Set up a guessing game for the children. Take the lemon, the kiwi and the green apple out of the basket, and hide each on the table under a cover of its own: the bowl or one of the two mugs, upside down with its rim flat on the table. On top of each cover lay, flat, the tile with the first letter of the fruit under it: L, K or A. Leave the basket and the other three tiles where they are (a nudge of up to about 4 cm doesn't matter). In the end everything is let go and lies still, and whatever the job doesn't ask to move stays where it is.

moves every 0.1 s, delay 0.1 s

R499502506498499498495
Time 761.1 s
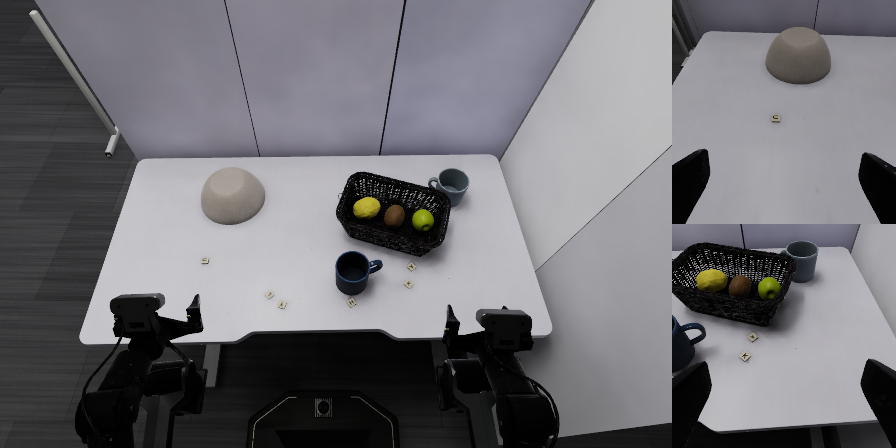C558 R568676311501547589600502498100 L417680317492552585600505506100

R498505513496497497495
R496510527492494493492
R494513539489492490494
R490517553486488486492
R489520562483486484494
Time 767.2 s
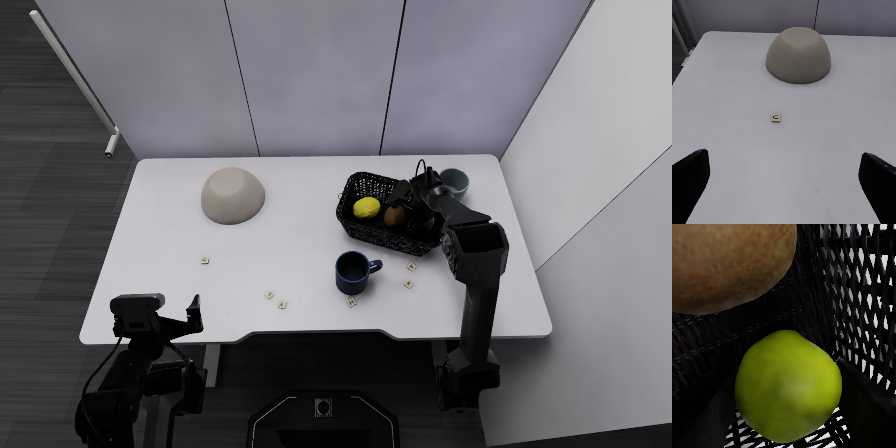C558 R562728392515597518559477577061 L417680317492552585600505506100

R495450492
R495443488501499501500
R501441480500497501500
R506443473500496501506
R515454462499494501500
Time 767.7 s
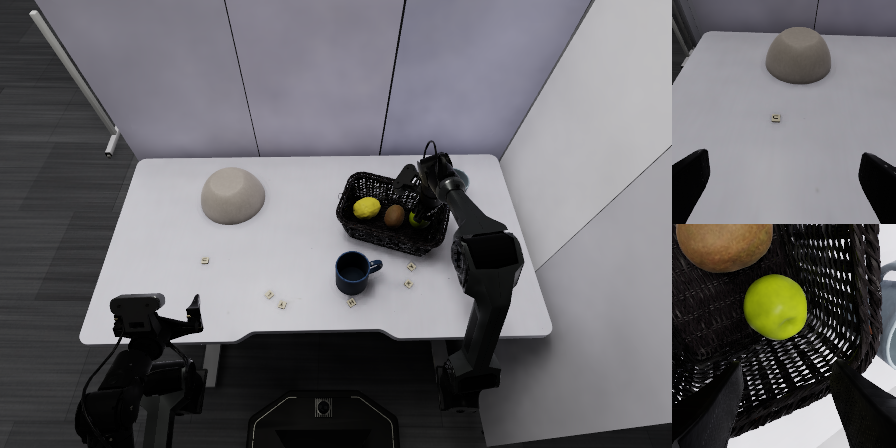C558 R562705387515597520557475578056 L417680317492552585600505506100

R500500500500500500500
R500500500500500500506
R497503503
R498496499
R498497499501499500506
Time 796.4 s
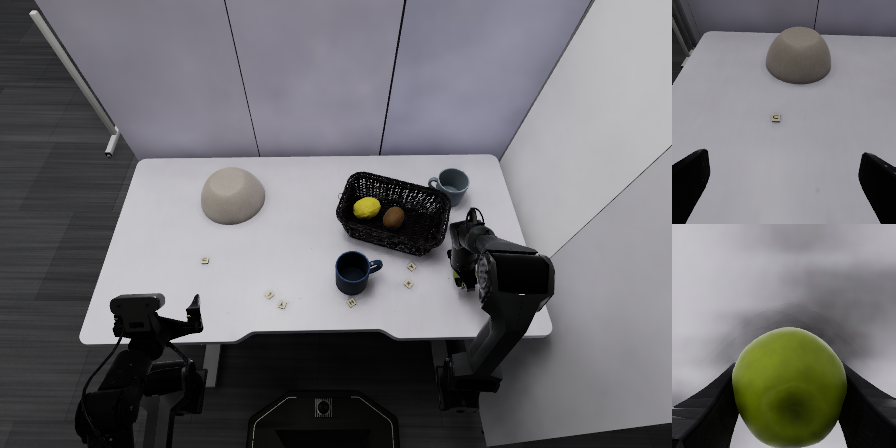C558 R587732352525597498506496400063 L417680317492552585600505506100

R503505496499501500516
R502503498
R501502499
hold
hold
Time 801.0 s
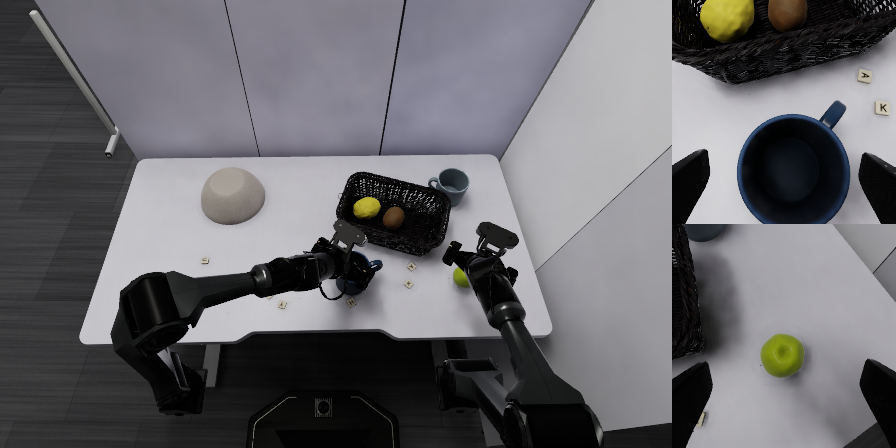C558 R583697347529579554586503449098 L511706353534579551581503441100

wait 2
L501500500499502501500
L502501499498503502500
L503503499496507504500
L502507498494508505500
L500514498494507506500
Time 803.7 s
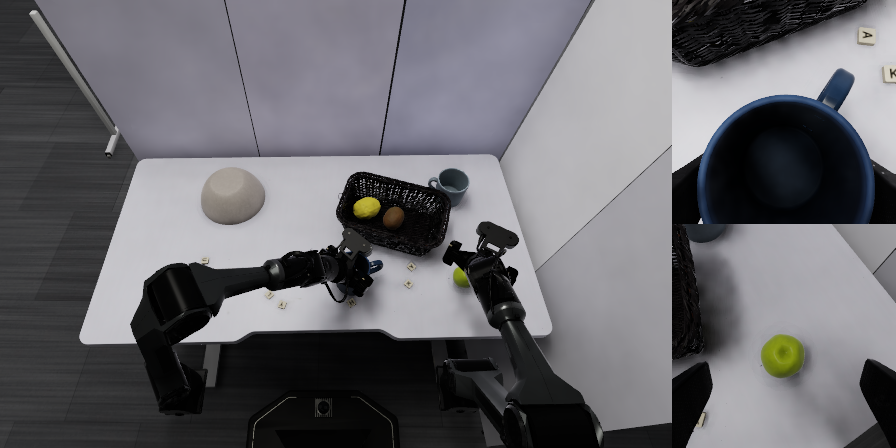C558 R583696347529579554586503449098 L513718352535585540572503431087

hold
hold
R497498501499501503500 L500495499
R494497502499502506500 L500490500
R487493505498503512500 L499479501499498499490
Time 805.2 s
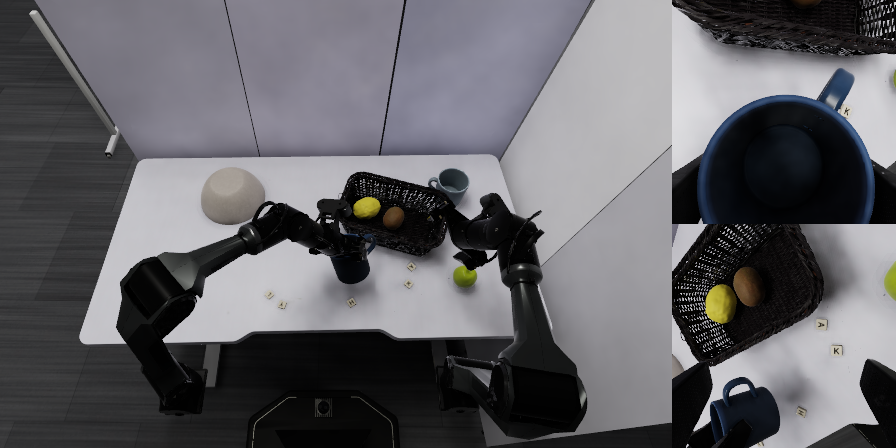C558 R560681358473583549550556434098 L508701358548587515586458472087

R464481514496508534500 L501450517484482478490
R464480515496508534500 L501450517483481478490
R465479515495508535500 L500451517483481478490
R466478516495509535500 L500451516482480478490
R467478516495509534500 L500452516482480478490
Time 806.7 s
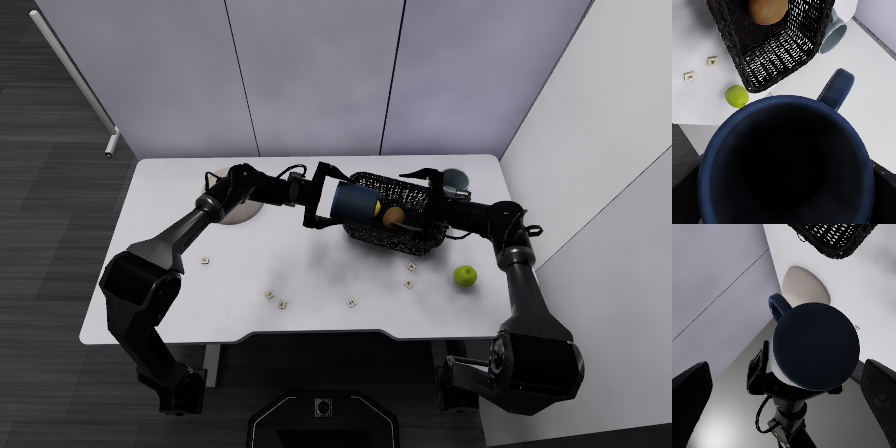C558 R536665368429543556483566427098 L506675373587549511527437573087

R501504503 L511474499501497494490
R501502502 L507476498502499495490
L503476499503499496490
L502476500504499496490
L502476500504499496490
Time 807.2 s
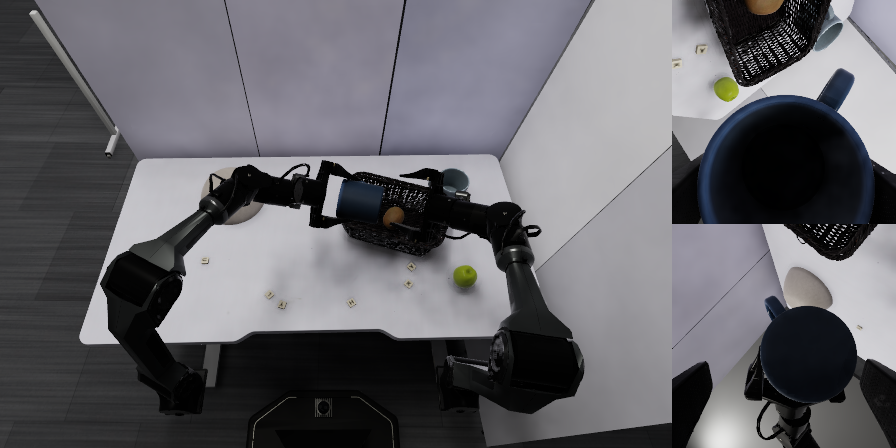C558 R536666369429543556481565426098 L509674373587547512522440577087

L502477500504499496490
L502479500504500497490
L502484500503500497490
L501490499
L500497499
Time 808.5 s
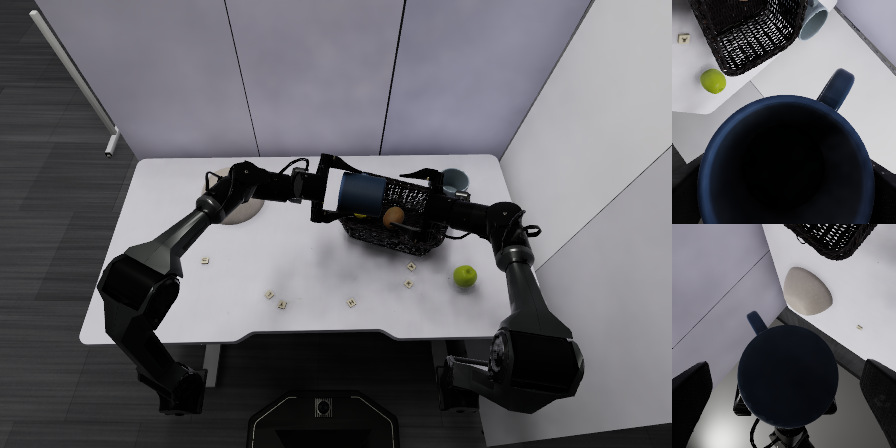C558 R536666369429543556481565426099 L510668373589543514520436574087

R498501500
R496501500
R491501501
R486501502
R481501504
R478500505
R476499506
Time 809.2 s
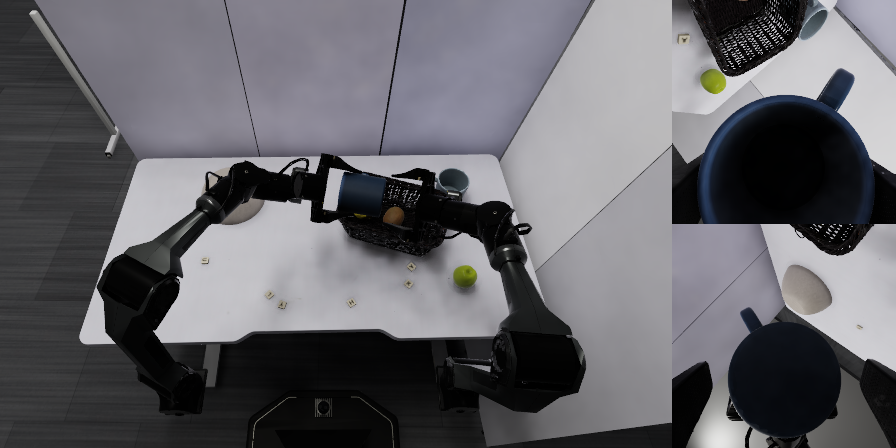C558 R531667370429543556482565426099 L510668373589543514520436574087

R475497506
R478496507
R481495506
R487495505
R492495504
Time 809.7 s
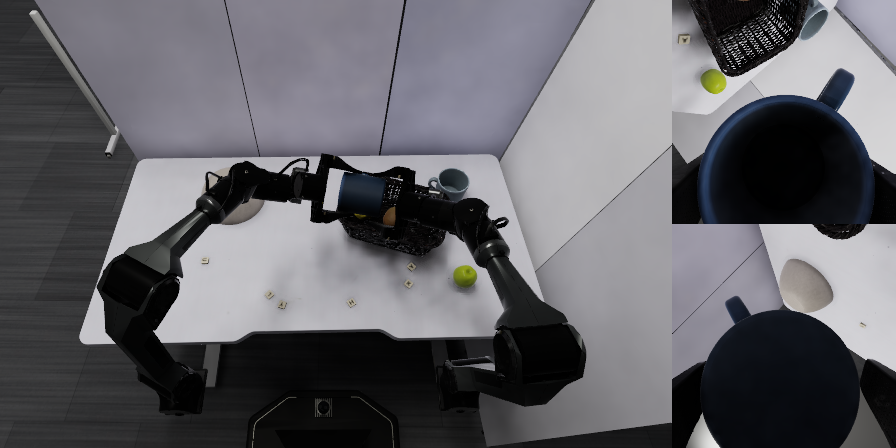C558 R522668372429544555482564425099 L510668373589543514520436574087

R496495503
R498495502
R498495502
R498495501
R499496501
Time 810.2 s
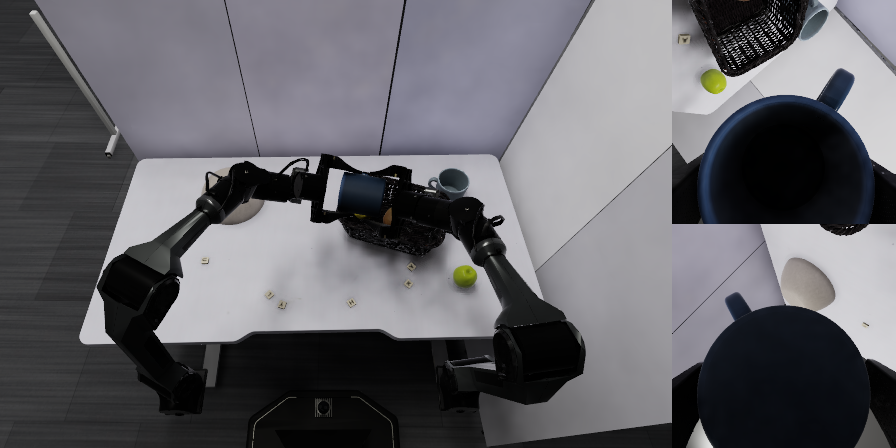C558 R521667372429544556481564426099 L510668373589543514520436574087

R500498501
R500498500500500501460
R500499500500500501460
R500500500500500501460
R500500500500500501460
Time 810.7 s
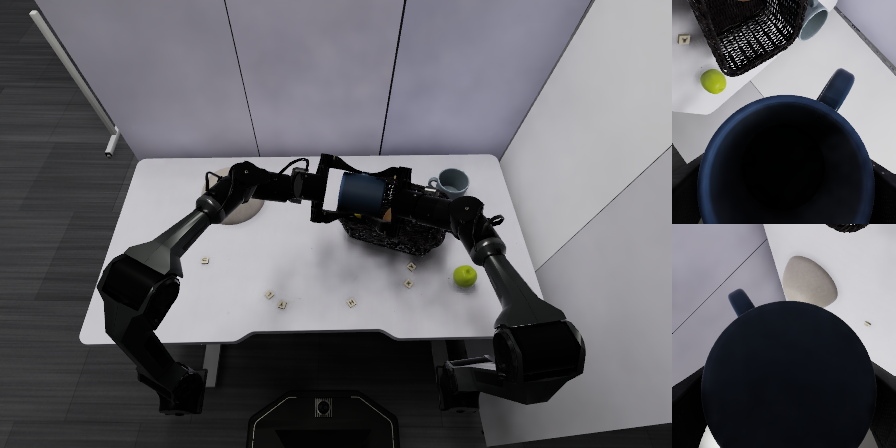C558 R521667372429543556481565426086 L509668373589543514520436574087

R500500500500500500460
hold
hold
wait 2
L500500500500500500514
L500500500500500500514
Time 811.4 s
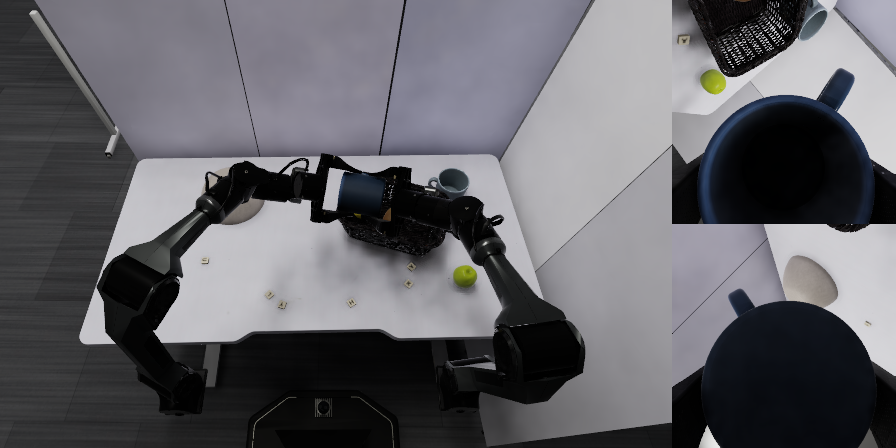C558 R520667373429543556481565426086 L509668373589543514520436574088

L500500500500500500511
R500497500 L500504500
R500496500 L500505500
R500497500 L500505500
R502497499 L494505501
R504497499 L489504502
R511499497501498497490 L477507506501500505500
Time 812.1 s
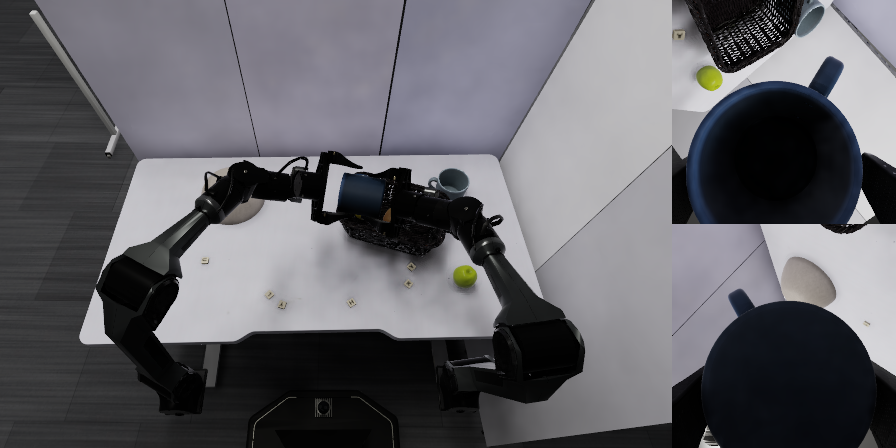C558 R521668373429544556480563425086 L509667373590542514518435574099

R518501496502498494490 L464510511502500508500
R526506492502495487490 L452517517503500515500
R532509489503493482490 L444521522505501520500
R538513487504492476490 L441527525507501526500
R543515487504491472490 L440534528507500531500
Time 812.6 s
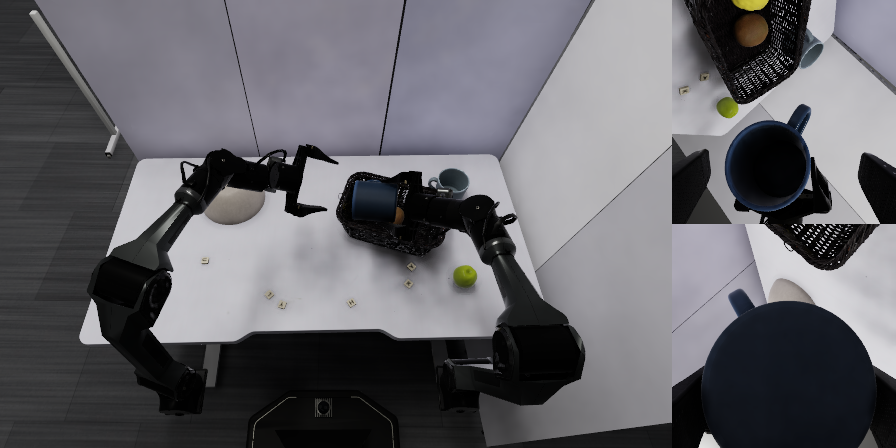C558 R531672370436556552496566425086 L491669381581556518531434569099

R545517487504490468490 L440540531507499534500
R546517487504490467490 L438541533507498535500
R547518487505490466490 L437541533508498535500
R549518488505490466490 L437540533508498535500
R549518489505490466490 L436539534507499535500
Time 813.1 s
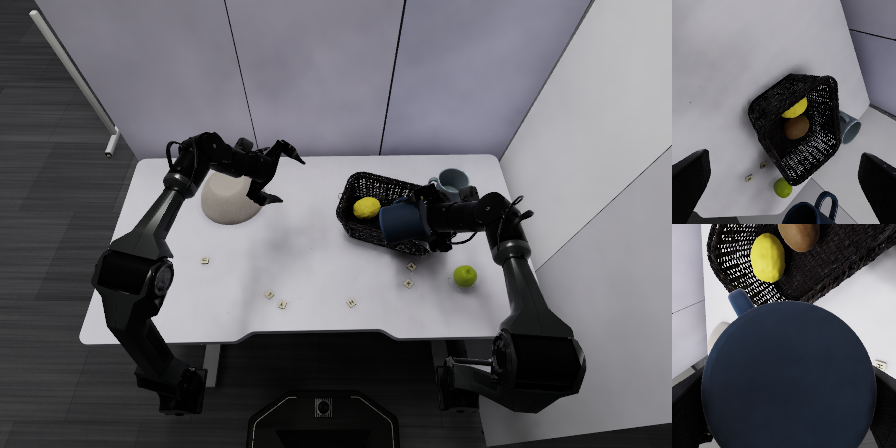C558 R549680364459579546536560429086 L467681393548583528559446560099

R550519489504491466490 L436537535507499536500
R550520489504491466490 L435536535506500536500
R551520490505491466490 L434535535505500536500
R552519492506491466490 L435534536506500536500
R552518493506491465490 L435533537507500536500
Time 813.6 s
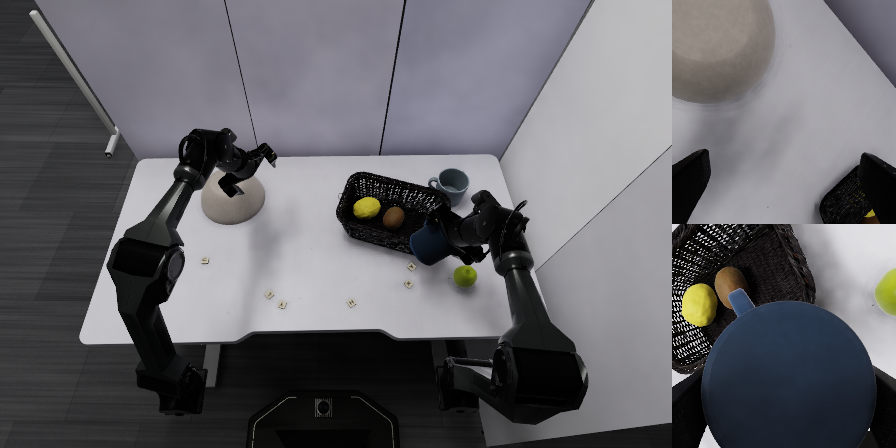C558 R566689358491590544568538437086 L444693406505593536580475554099

R550518495506491466490 L440529534508500533500
R548517495506490467490 L447526531508500529500
R539519498506492473490 L460521523506500522500
R531520499505493478490 L470518517504500516500
R521523503505495485490 L482513510502499509500
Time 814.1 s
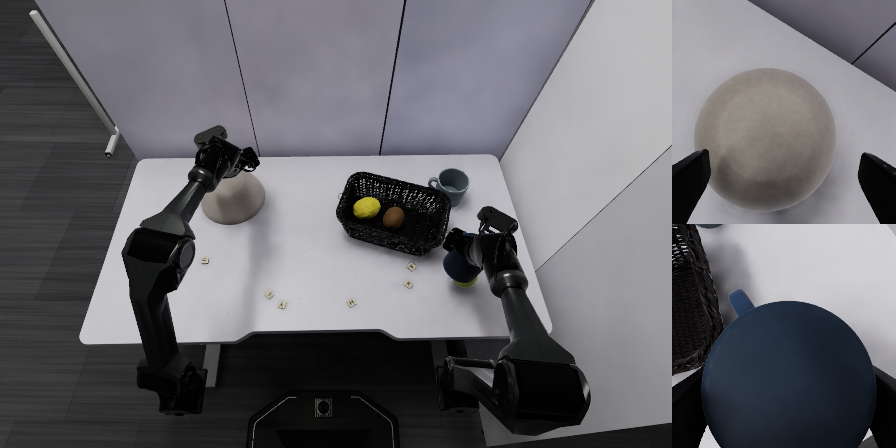C558 R583700353521586546584508447086 L426700417473585546586500551099

R513525504505497490490 L490509505501499505500
R506528506504498495490 L494508502
R503530506503498497490 L495508501
R500528506502498499490 L496508501
R499526506502498499490 L497508501
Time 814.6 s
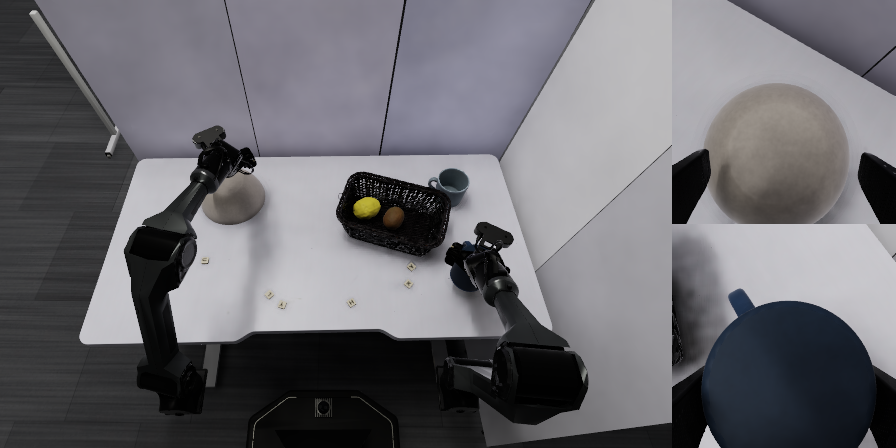C558 R587712353527584548585502447086 L424701418470583547585502552099

R499522505502498499490 L497507501
R499520504502497499490 L498505501
R498516503502497500490 L498502500
R498514503
R498510502
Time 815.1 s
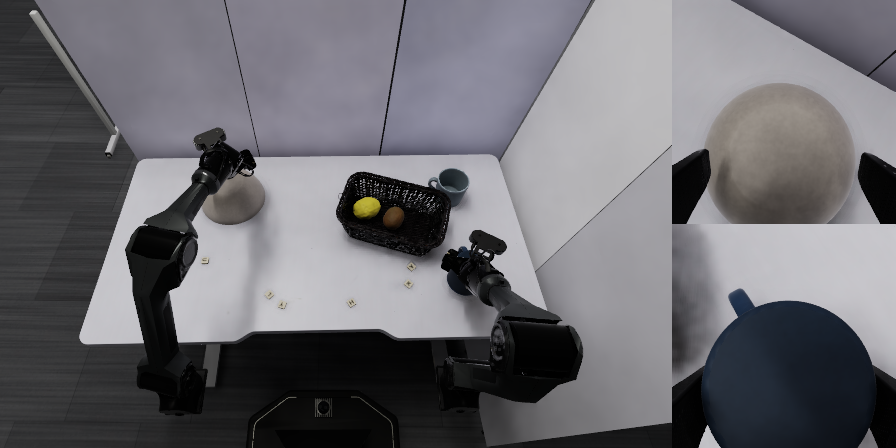C558 R587719354527582549586503448086 L423703419469583546585503552099

R498508501
R499505500
R499505499
R499505498
R499505497
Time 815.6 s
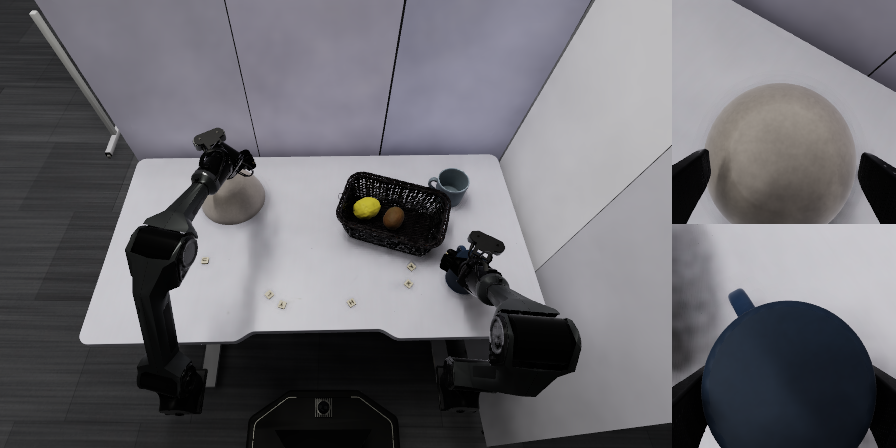C558 R586720355527582551586504449086 L423703419469583546585503552099

R499504497
R499505497
R499504497
R499504497
R499504497
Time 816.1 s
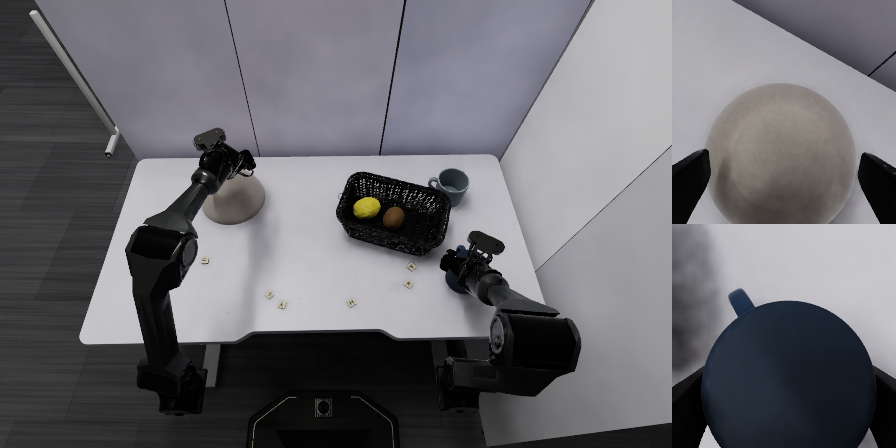C558 R586720355527581551586503450086 L423703419469583546585503552099

R499504497
R499504497498500500514
R499503497499500500514
R499503498499500500512
hold
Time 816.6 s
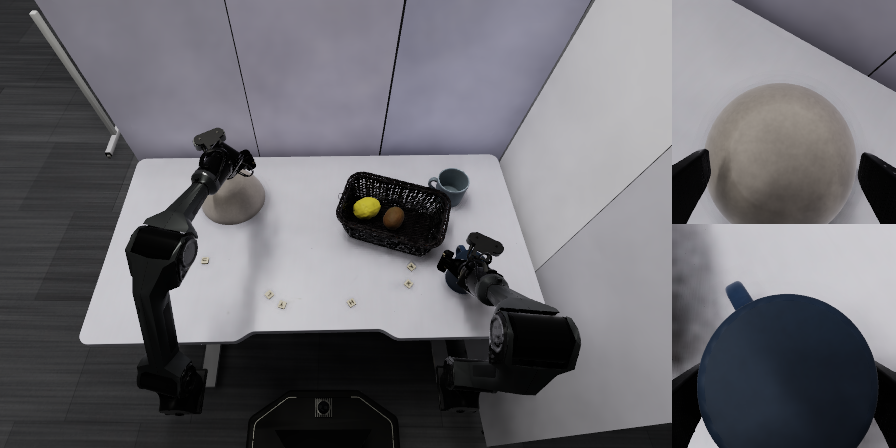C558 R586721354526582550586503450098 L423703419469583546585503552099

R501498501
R502498501
R502498501
R501493501 L496501506
R501487501 L492503511500499500500
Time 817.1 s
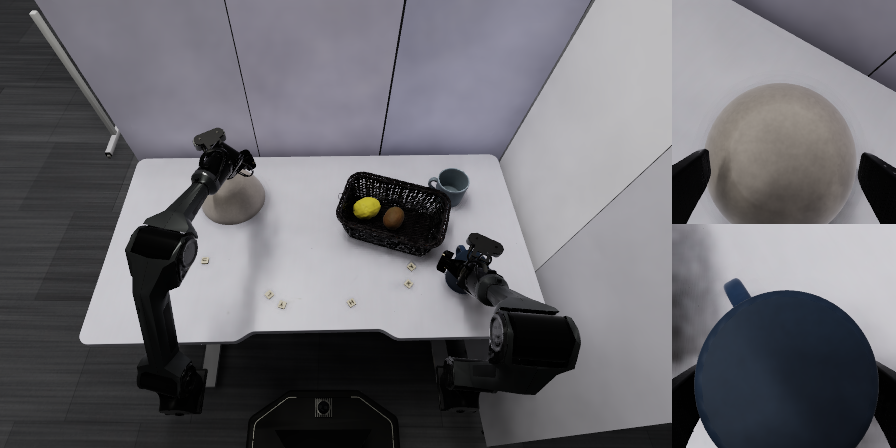C558 R586721354526582550587503450098 L423703419469583546585503552099

R501475501 L482506524500497500500
R501465501 L475510533499495500500
R499458503499498499500 L472518535498495500500
R496456506497495498500 L472523532498495500500
R491461512495488496495 L480530523498497500500
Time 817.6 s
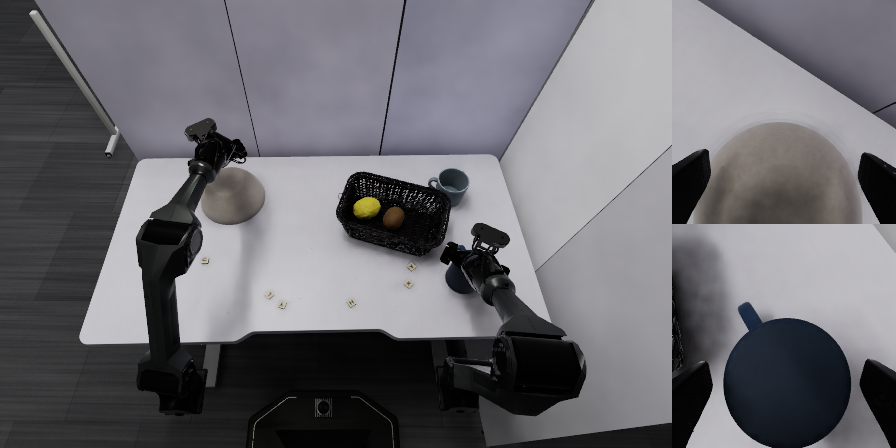C558 R586709355527582550587501451098 L413706432465582546581502558099

R487467518494483495495 L487535516
R482476525492477493494 L495534508
R479484530490473492500 L501529505
R476491532489470491495 L505519500
R474493532490469491500 L507513496
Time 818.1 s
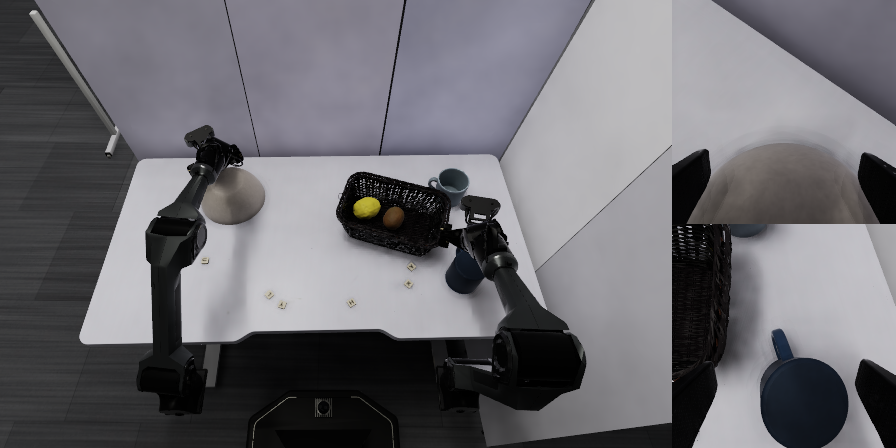C558 R579699366520586548597488481091 L410718435465583544581503559099

R472495531490469492500 L512508491
R471496531490469492500 L516500488
R469497530491468492494 L525500482
R468498528492468493494 L531501479
R466499526492467494494 L534502477
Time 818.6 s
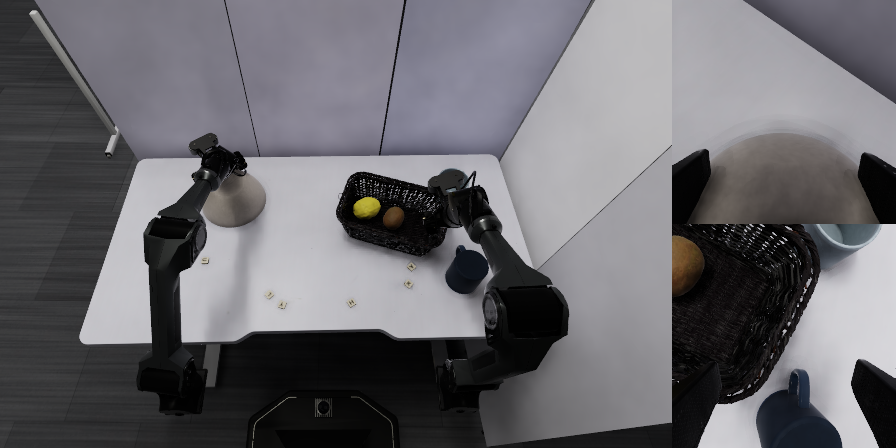C558 R568698379510590543594477527084 L414720429464583544580503560099

R465500525492467494500 L536502477
R464501523493467494500 L537502476499500499500
R464502522494467494500 L537503475
R463503520494467495500 L536503475
R462504519495467496500 L535504474
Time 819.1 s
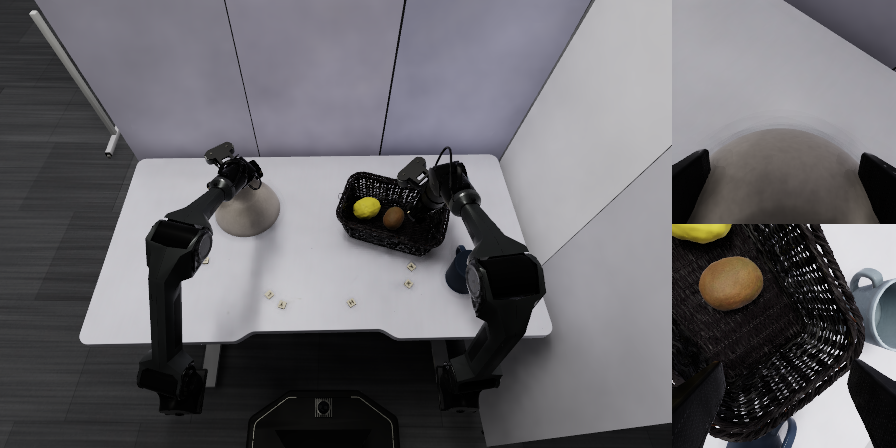C558 R554700389500594535569474568081 L427719421465582545581502559099

R461505517495466496500 L530505476
R461506515495466496500 L526506478
R460506513496466497500 L518506483
R460507511496466497500 L512506487
R460507510497466498500 L507507490
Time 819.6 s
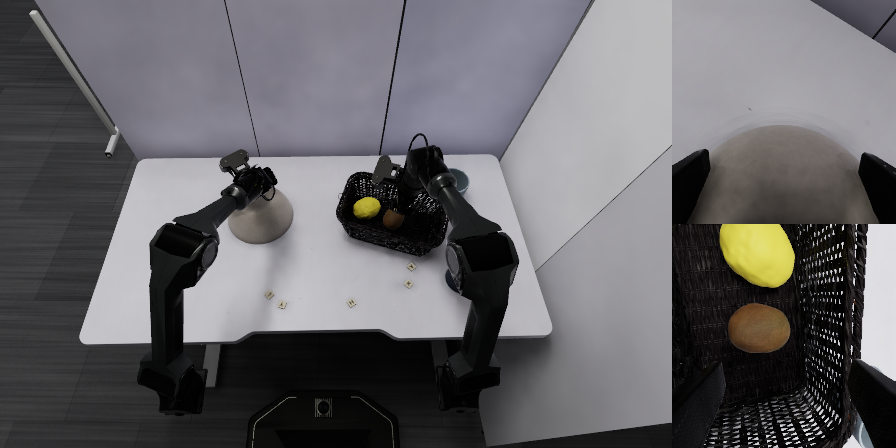C558 R540704395491596527529477593081 L436718415465582546581501559099

R460508508498466498500 L505507492
R464507506498469499500 L504502493
R467506504498473499500 L503497493
R475503502498480500500 L502485494497500500500
R481502500499485501500 L501474496497501500500
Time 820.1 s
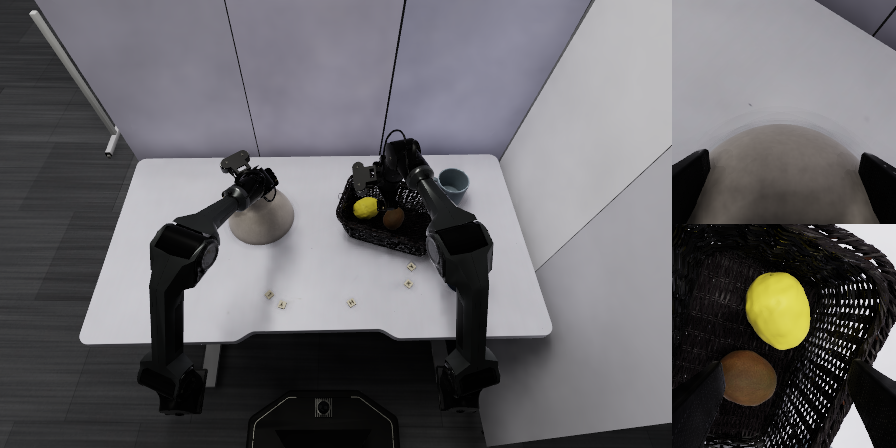C558 R528708399485597520491479597081 L436718414465582545581502559099

R489500499499491501500 L498467496496505501500
R493498499500495501500 L495464495495509501500
R496497498 L491474490492517502500
R496497498 L488483485489522502500
R496497498 L489493482487528502500
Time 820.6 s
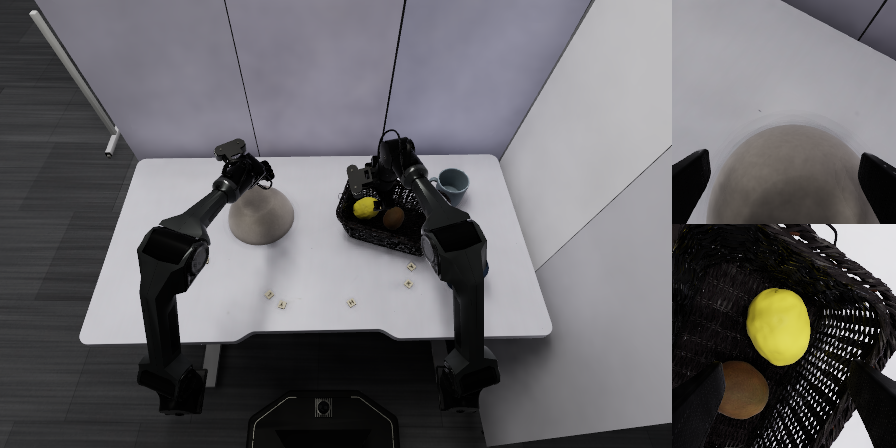C558 R525709399484597518482479596081 L435706412469585544587507549099

R496497498 L491500480487531501500
R497497498 L493503480488534500500
R498497499 L495504481489535500500
R499497500 L497503482491536499500
R499497500 L498502483492536498500
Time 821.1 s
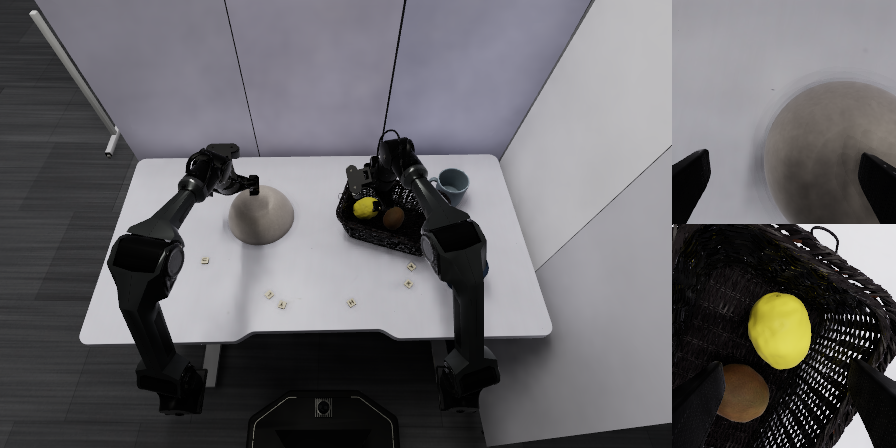C558 R525709398483597517481480596081 L429707404487592536599513501099

R500497500 L499501483494536496500
R500498500 L499501483495536496500
L499502483497536495500
L500503482497537495500
L500503483499537495500
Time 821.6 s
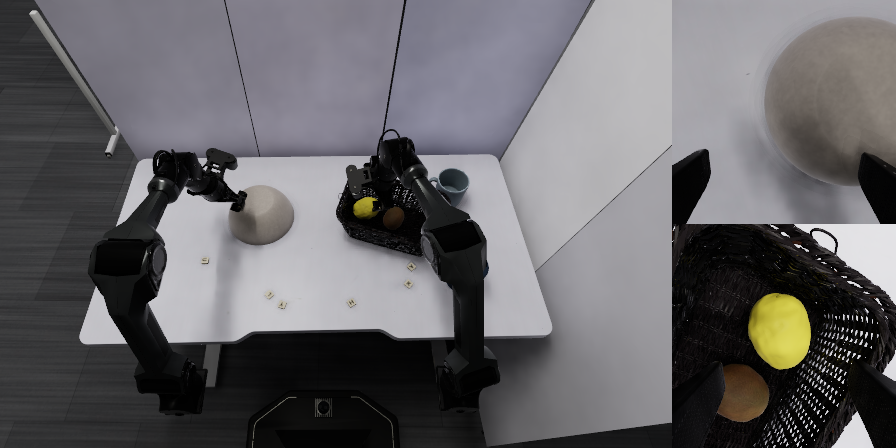C558 R524708398482597517481480596081 L426708399509595531588507454099

L501502484500537495500
L501504485501537494500
L501507485502537494500
L501507488503533494500
L501506491504530495500
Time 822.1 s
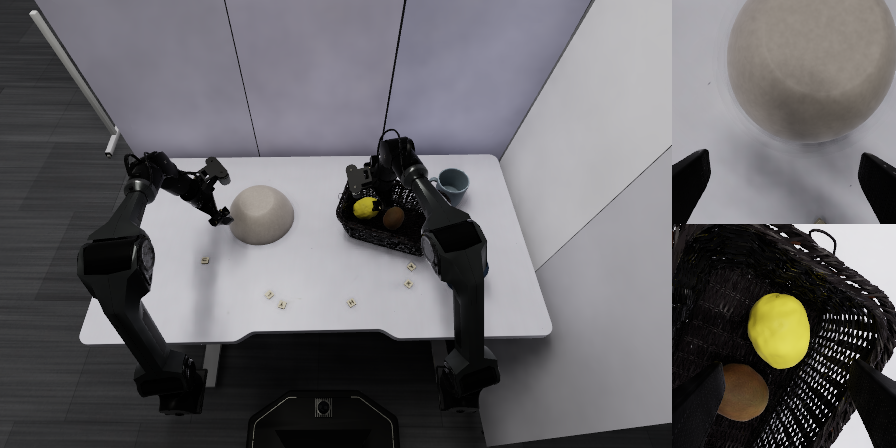C558 R524708398482597517481479596081 L424709393528593524556505417099

L503504494503523495500
L504503495502517496500
L505502497501510496500
L506501499500505497500
L506500500499503497500
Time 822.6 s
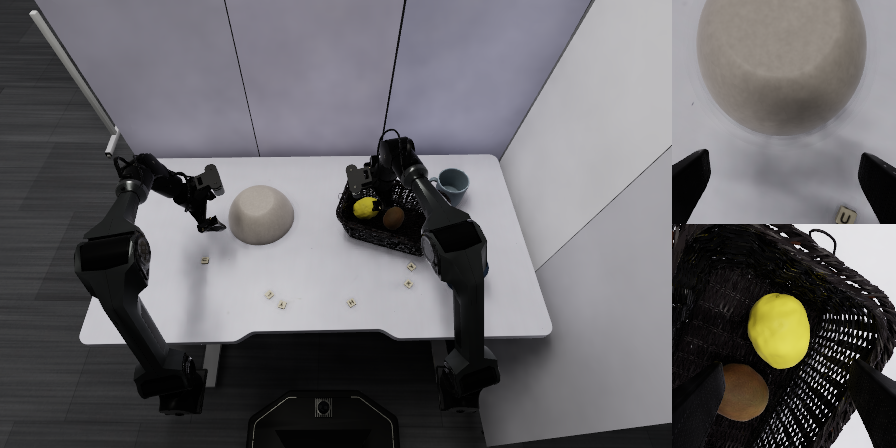C558 R524708398482597517481479596081 L423710391535591521538507408099

L506500500499502497500
L506501499499502497500
L505501499
L503500500
hold
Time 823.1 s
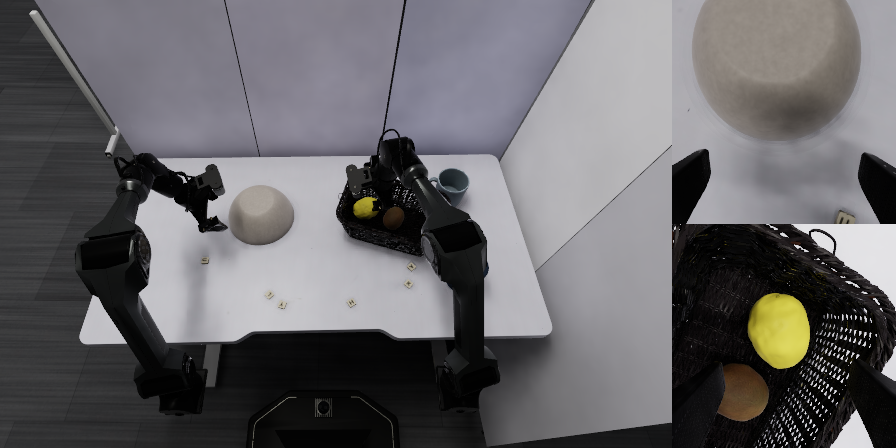C558 R524708398482597517481479596081 L425710391537591520537505407099

hold
hold
hold
R499504501499498500494
R499508501498496499494
R498518503497493498500
